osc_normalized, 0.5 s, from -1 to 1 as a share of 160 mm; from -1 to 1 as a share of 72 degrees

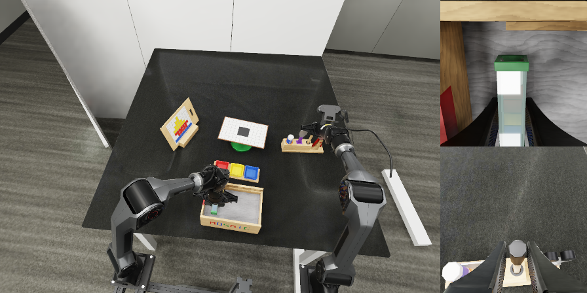R 568 -357 172, 74 -4 -68, -5 -100 0, 20. L 239 55 64, 3 0 -100, -9 -100 0, 21. Camera -137 33 999, 57 2 -82, 6 -100 2

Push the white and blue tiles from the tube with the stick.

[0.000, 0.000, 0.000, 0.000, 0.000, 0.000, 1.00, -0.004, -0.004, 0.251, -0.011, -0.007, 0.000, 1.00]
